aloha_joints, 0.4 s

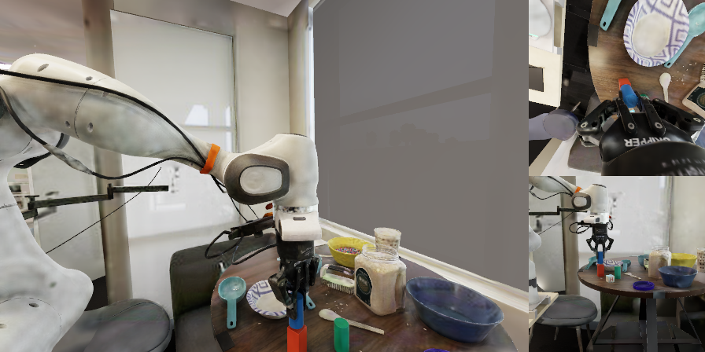R joints -14 -16 -1 -132 -1 116 58, 447 -118 102, 1 0 -100, 95 32 1, 30. Camera 216 -460 400, 43 90 -7, 90 -44 -2
[-0.242, -0.277, -0.014, -2.301, -0.019, 2.029, 1.010, 0.34]

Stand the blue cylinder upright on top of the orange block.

[-0.242, -0.268, -0.012, -2.310, -0.021, 2.043, 1.014, 0.00]
